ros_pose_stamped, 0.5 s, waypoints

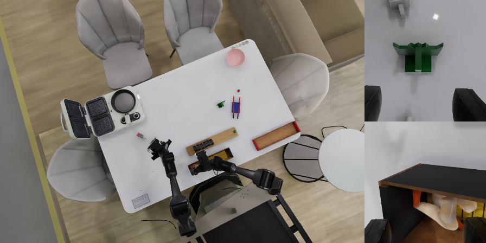R 289 97 69, 5 48 -88, -2 -88 -48, 52. L 508 258 110, 46 17 -87, 35 -94 0, 48. Camera 401 135 1497, 13 -5 -99, -42 -91 -1
right_pose: {position: {x: 0.2886, y: 0.0974, z: 0.0692}, orientation: {x: -0.968, y: 0.013, z: -0.021, w: 0.249}}
right_gripper: {position: 0.0525}
left_pose: {position: {x: 0.5082, y: 0.2584, z: 0.1097}, orientation: {x: -0.951, y: -0.174, z: -0.250, w: 0.045}}
left_gripper: {position: 0.0483}

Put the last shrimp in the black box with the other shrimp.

right_pose: {position: {x: 0.2833, y: 0.0851, z: 0.0889}, orientation: {x: -0.970, y: 0.009, z: -0.016, w: 0.241}}
right_gripper: {position: 0.0520}
left_pose: {position: {x: 0.5080, y: 0.2583, z: 0.1096}, orientation: {x: -0.951, y: -0.174, z: -0.250, w: 0.045}}
left_gripper: {position: 0.0478}
